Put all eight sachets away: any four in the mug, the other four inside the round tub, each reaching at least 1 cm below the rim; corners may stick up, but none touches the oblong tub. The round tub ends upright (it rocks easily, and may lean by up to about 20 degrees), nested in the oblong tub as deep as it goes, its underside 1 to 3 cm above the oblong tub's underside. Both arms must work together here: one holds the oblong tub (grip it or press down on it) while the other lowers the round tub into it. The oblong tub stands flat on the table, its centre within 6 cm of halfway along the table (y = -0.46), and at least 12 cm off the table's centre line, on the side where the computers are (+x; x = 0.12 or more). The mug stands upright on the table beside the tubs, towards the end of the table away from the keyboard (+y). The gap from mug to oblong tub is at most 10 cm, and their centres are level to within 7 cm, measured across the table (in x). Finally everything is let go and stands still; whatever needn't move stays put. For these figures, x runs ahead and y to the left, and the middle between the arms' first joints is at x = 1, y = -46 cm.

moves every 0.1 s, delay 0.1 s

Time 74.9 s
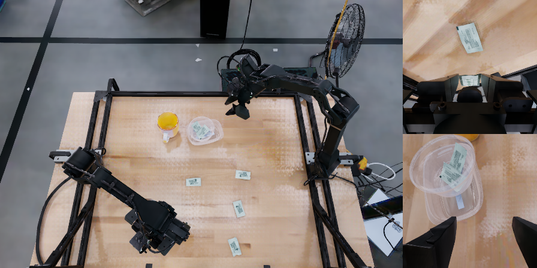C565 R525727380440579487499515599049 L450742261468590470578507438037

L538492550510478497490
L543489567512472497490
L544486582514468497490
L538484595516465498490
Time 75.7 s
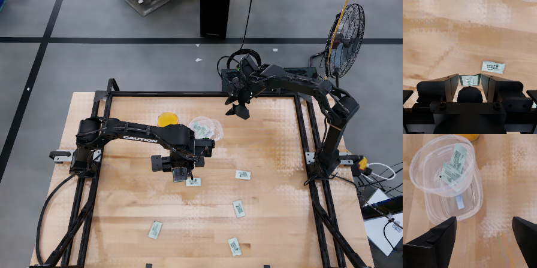C565 R525727380440579487499515599049 L476731322491599491597510521037

L479478597515465501490
L473480583513469501490
L472483567511474502490
L476486548508480502490
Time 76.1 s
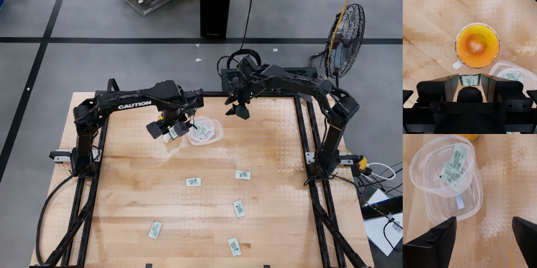C565 R525727380440579487499515599049 L468722362489599509574502567037

L485491527505488501490
L494496510502496500490
hold
hold
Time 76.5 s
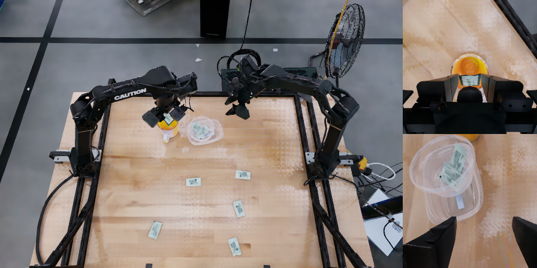C565 R525727380440579487499515599049 L464720369487598513567500574037

hold
hold
L500507500
L500513501
L500515500
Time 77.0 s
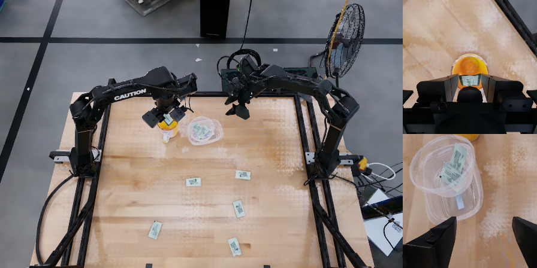C565 R525727380440579487499515599049 L464723369487598512567499574037

L501514500
L500514500
L500513500
L500515500
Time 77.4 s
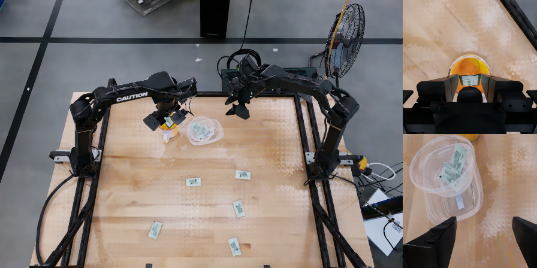C565 R525727380440579487499515599049 L464728369487598512567500574037

L501515501
L500515500
L500514500
L500510500
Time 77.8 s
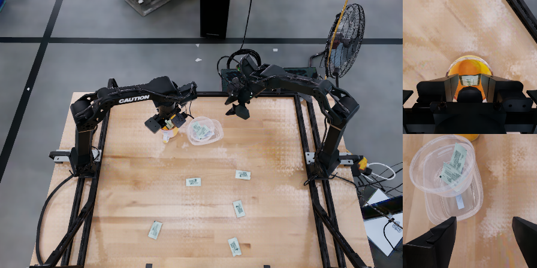C565 R525727380440579487499515599049 L464734369487598513567499574037

L500507500
L500503500500500500514
L500501500500500500507
hold
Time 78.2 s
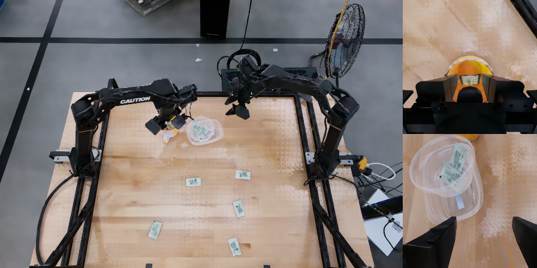C565 R525727380440579487499515599049 L464736369487598513567499574046

hold
hold
hold
hold
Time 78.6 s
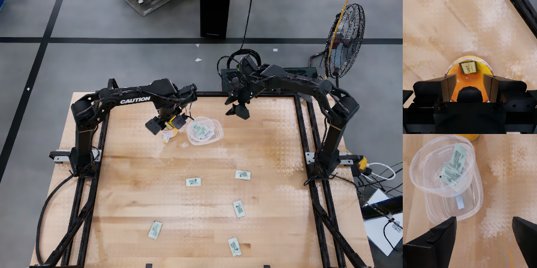C565 R525727380440579487499515599049 L464736369487598513567499574044

L500485500500500500506
L499469500500500500506
L499461500
L499461500
L500478500
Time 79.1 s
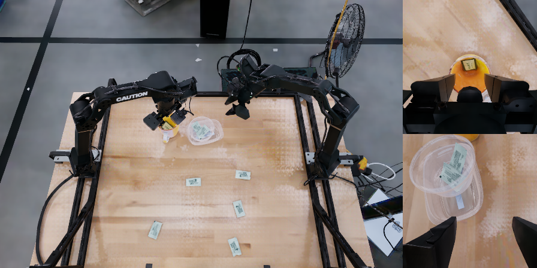C565 R525727380440579487499515599049 L464722369487598513567499574049

L499492499
hold
hold
hold
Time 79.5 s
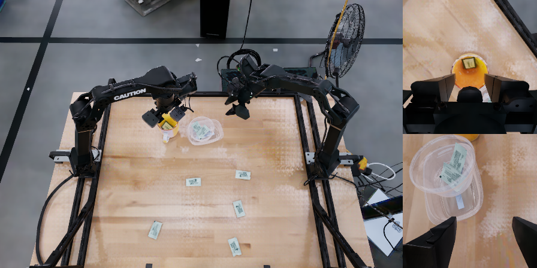C565 R525727380440579487499515599049 L464720369487598513568499574049

L502501497
L508504489500504500500
L516508476500508500500
L522512462500512500500
L525516449500516500500
L526519438500519500500
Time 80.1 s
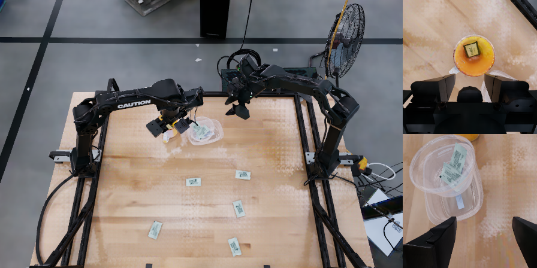C565 R525727380440579487499515599049 L471725355489598515578499562049

L523522428500521500500
L517524420500523500500
L509525414500524500500
L501525410500525500500
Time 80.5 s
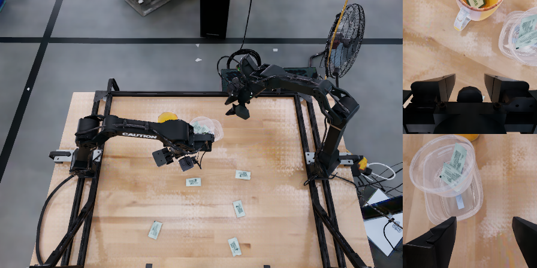C565 R525727380440579487499515599049 L477734323494598517594499534049

L491526410500525500500
L482526414500525500500
L475524420500524500500
L469523428500522500500
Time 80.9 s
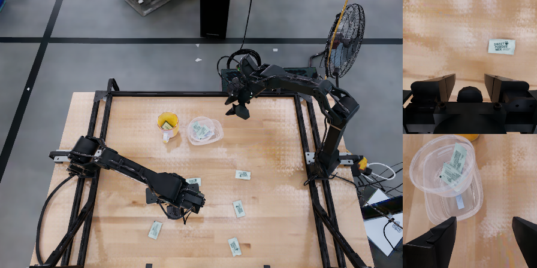C565 R525727380440579487499515599049 L470744289501598518600499500049

L466521437500520500500
L466518448500517501500
L470514460500514501500
L476511472500510500500
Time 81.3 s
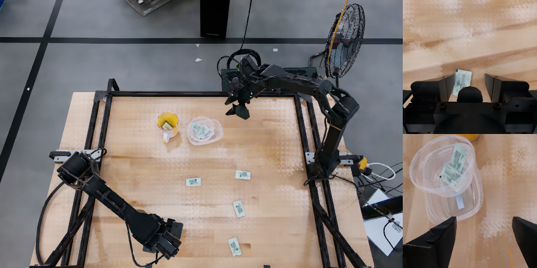C565 R525727380440579487499515599049 L456751268505598517597500475049

L486507484500506500500
L495503494
hold
hold
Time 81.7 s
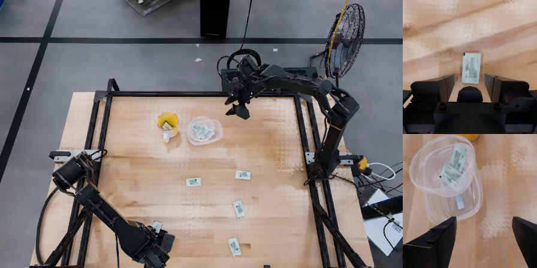C565 R525727380440579487499515599049 L453753265506598517595500470049

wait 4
L500502501
L500504500
L499505500
L499505500
L500504500
L500504500
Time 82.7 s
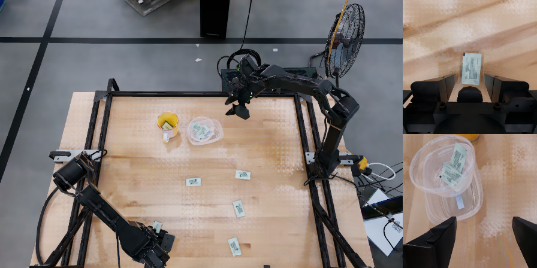C565 R525727380440579487499515599049 L453755264506598517595500470049

L500505501
L500505500
L500505500
L500500500
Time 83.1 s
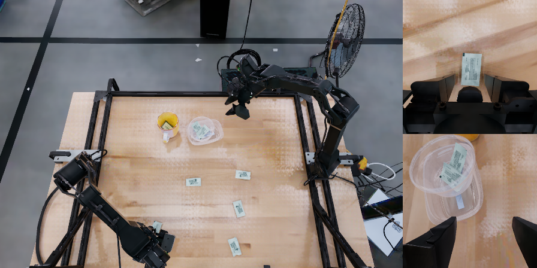C565 R525727380440579487499515599049 L453756264506598517595499470049

L500500500
hold
hold
L500502500500500500490
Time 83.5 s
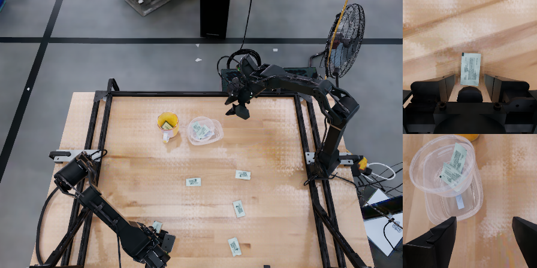C565 R525727380440579487499515599049 L453756264506598517595499470049

L500502500500500500490
L499502501500500500480
L499502501500500500485
L500502500500500500491
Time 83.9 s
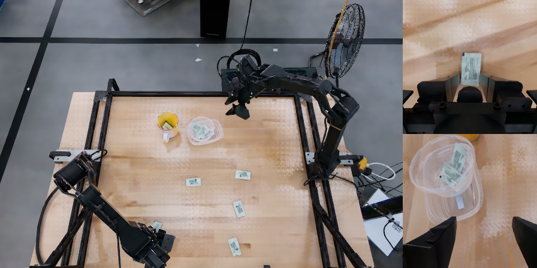C565 R525727380440579487499515599049 L453756264506598517595499470032

L500502500500500500495
L500501500500500500495
L500502500500500500495
L500491504499492499505
L501479507497484497500
L502469520496480496500
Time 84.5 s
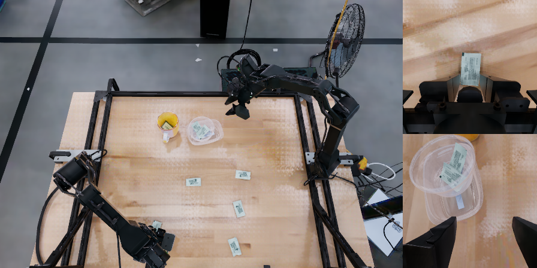C565 R525727380440579487499515599049 L454753265507599516598496480032

L503464530496480495500
L502478522498488497500
L501492506499497499500
hold
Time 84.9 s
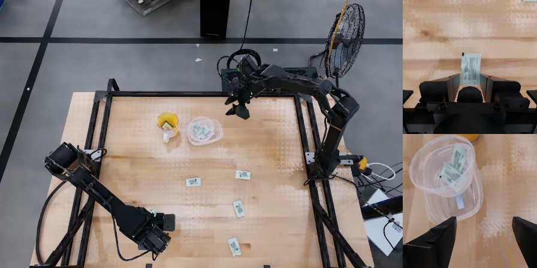C565 R525727380440579487499515599049 L454744273508599514600493498032

hold
hold
hold
L502499502500498499500
L508496510499492499500
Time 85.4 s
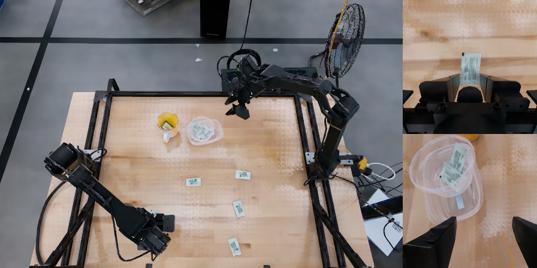C565 R525727380440579487499515599049 L454744273508599514600493498032

L516493520497485498500
L524490530495477496500
L528487541494471495500
L530485550493466494500
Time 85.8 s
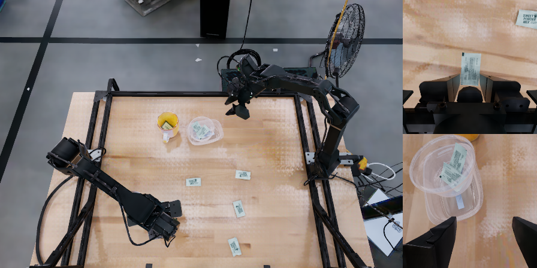C565 R525727380440579487499515599049 L464740284509599511595488528032

L530482560492461493500
L527480568492458492500
L522479575491456492500
L515479579492455491500
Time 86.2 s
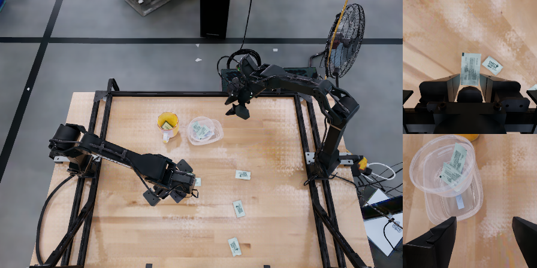C565 R525727380440579487499515599049 L476733310514599507563485576032

L507478582492454490500
L499478581493455490500
L492479578493457490500
L487480571494461490500
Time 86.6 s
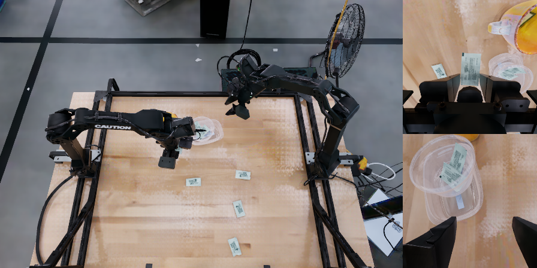C565 R525727380440579487499515599049 L477724343522597510503489599032

L483482563495465491500
L481484554496469492500
L482486543497475493500
L485490532498482495500
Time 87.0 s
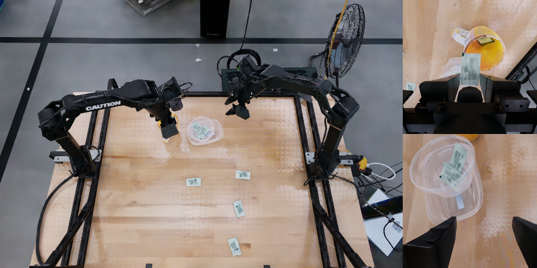C565 R525727380440579487499515599049 L471717366527595516458497591032

L491494518499489497500
L497497506499496498500
hold
hold
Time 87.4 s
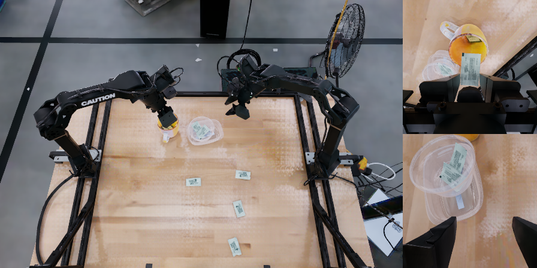C565 R525727380440579487499515599049 L469716371528594517450500587032

hold
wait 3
L500506500
L500512501
L501516501
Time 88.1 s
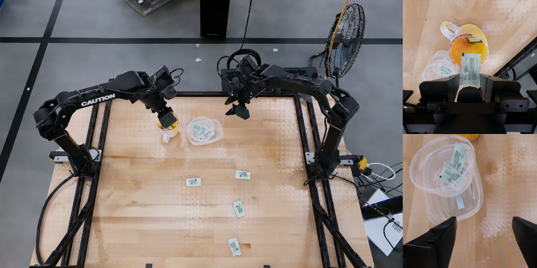C565 R525727380440579487499515599049 L469718371529594517450499587032

L501516500
L501516500
L500515500
L500510500
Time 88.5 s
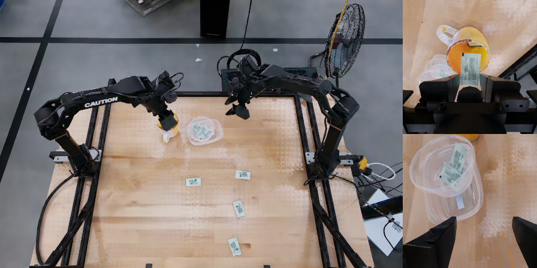C565 R525727380440579487499515599049 L469724371529594517450499587032

L500511500
L501513501
L500516500
L500515500
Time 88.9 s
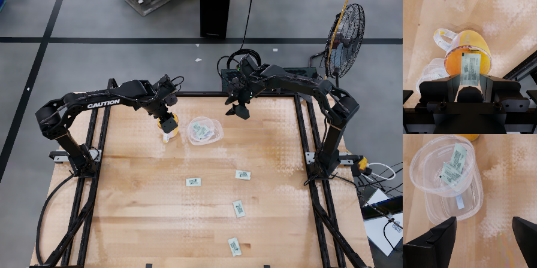C565 R525727380440579487499515599049 L469729371529594517450499587032

L501515501
L501516501
L501510500
L500506499
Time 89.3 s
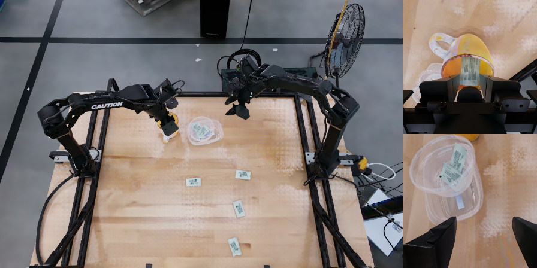C565 R525727380440579487499515599049 L469734371529594517450499587032

L500505500
L500504501500500500514
L500502500500500500507
hold
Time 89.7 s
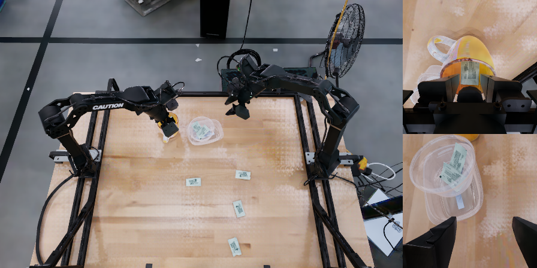C565 R525727380440579487499515599049 L469736371529594517450499587041

hold
hold
hold
hold
L500485500500500500511
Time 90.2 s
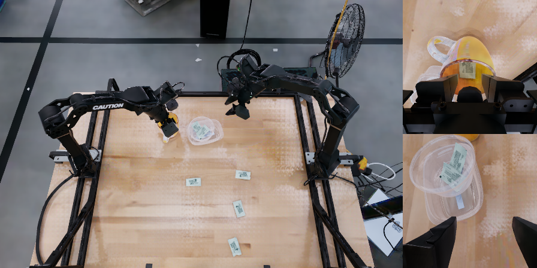C565 R525727380440579487499515599049 L469736371529594517450499587039

L500470500500500500511
L500462500500500500507
L499463500
L499478499
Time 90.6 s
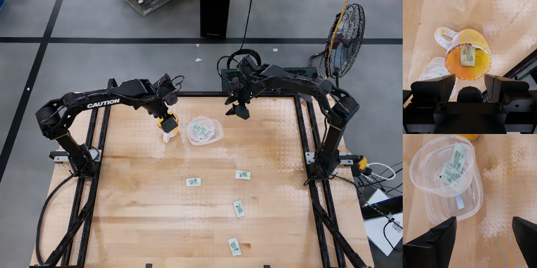C565 R525727380440579487499515599049 L469723371528594517450499587049

L499492500
hold
hold
L504501497500501501500
L513506489498503503500
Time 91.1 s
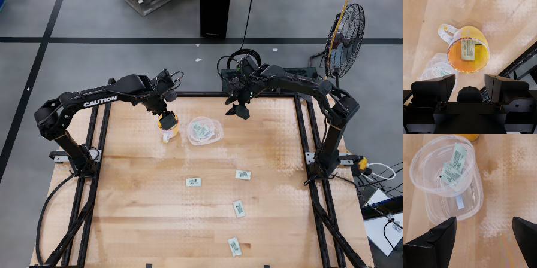C565 R525727380440579487499515599049 L469721371528594517451499587049

L525511478495507506500
L535516467494510509500
L540522455493512512500
L541528445493513514500
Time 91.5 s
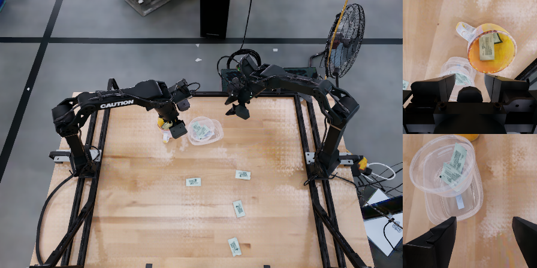C565 R525727380440579487499515599049 L482727358518598507462501593049

L538533437494514516500
L531536432495515516500
L522537431496514516500
L514536435498513515500
